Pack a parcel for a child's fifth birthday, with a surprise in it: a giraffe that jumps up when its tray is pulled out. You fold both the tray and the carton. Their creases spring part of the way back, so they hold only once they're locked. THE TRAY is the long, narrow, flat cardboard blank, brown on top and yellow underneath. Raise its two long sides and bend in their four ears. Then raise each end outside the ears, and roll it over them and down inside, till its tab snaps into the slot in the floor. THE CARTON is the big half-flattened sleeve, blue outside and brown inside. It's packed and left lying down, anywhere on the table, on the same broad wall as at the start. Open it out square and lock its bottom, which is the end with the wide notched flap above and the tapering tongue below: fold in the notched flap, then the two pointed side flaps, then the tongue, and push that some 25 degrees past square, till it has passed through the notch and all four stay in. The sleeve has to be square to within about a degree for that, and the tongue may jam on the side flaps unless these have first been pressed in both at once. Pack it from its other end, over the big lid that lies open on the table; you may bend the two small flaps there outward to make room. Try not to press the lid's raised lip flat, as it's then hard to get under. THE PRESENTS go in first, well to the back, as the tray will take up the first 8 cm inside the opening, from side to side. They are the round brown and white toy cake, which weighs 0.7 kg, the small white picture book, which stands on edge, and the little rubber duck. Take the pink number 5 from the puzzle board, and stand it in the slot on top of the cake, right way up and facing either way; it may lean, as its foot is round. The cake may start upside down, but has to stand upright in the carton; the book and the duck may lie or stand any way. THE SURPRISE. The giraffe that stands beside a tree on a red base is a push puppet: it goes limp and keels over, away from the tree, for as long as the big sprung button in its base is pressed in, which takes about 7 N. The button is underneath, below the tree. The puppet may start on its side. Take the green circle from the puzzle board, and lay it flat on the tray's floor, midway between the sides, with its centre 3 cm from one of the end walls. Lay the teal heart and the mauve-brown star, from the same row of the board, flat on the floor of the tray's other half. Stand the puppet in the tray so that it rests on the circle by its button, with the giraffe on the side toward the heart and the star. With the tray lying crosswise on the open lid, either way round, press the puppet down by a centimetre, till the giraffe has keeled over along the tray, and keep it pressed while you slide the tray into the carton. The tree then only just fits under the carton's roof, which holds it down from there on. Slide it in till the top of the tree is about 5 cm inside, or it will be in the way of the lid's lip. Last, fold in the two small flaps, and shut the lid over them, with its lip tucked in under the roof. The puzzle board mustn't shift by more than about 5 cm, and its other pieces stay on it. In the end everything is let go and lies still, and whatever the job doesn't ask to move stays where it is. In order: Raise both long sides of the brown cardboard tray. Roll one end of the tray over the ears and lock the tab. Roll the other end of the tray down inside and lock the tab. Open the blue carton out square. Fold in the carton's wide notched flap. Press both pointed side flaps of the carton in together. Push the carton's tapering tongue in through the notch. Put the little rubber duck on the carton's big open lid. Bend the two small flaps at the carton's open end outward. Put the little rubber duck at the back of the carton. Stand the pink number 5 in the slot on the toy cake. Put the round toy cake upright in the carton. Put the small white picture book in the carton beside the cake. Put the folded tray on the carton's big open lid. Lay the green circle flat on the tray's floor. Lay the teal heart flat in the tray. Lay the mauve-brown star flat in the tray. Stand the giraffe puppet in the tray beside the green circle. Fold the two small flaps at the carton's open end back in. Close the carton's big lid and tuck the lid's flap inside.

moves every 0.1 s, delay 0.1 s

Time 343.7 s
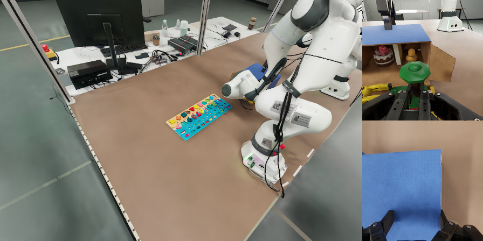C548 R669663530483597485572523565080e777532533 L638675478576540550555500416015e620538408

R501505500 L498502498
R501505500 L498502498
R501505500 L498502498
R501505500 L498502498
R501505500 L498502498
R501505500 L498502498
R501505500 L499502498
R501505500 L500502498
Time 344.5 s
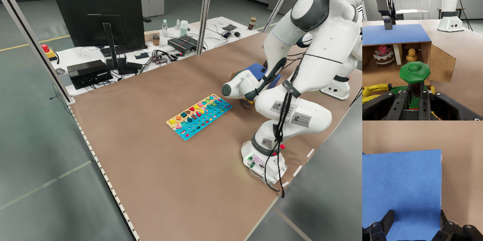C548 R669663530483597485572523565080e777532533 L638675478576541550555500416015e620538408

R501505500 L500502498
R501505500 L500502498
R501505500 L500502498
R501505500 L500501498
R501505500 L500500498
R501505500 L503500502500502500490
R501505500 L506500506500503500490
R501505500 L509500510500504499490
R501505500 L510500512500504499490e514508508
R501505500 L512500512500503500490e516508507
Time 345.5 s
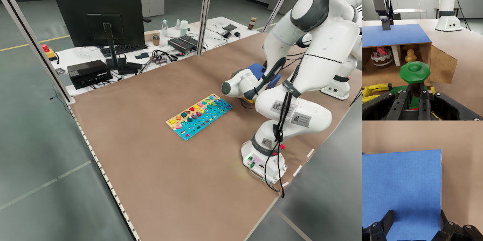C548 R669663530483597485572523565080e777532533 L640675480578541547552500415015e621538409

R501505500 L514500512
R501505500 L516500514
R501505500 L515500514
R501505500 L516501515
R501505500 L517501515
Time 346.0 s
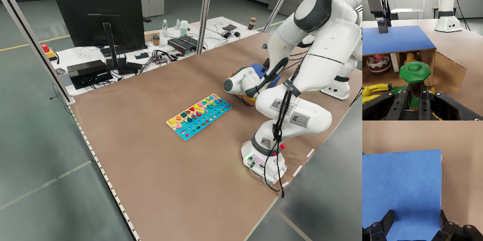C548 R669663530483597485572523565080e777532533 L645675486579541546550500414015e626540410

R501505500 L517501514
R501505500 L516501514e517507503
R501505500 L515501513e518507502
R501505500 L515500513501499499490
R501505500 L514501513
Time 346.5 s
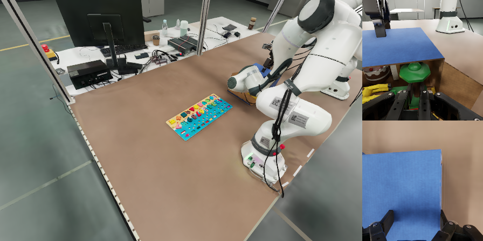C548 R669663530483597485572523565080e777532533 L653675492579541546551500414015e631542411

R502505500 L513501512500498500490
R502505500 L510500509
R502505500 L510501507
R502505500 L509500506e514506500
R502505500 L510500507e517507500
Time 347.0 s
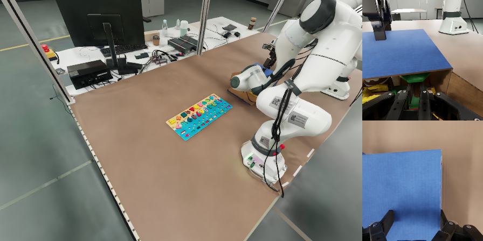C548 R669663530483597485572523565080e777532533 L656675496578541548553500415015e634543411

R502505500 L510501507
R502505500 L508501506
R502505500 L507501506500499499490
R502505500 L508501507
R502505500 L507501505
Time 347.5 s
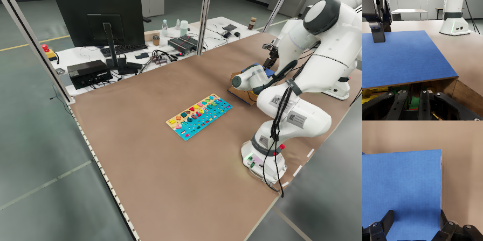C548 R669663530483597485572523565080e777532533 L658675498577541548553500415015e638545411

R502505500 L505501503e509504499
R502505500 L503501502e509504499
R502505500 L503501502
R502505500 L503500501
R502505500 L503501501
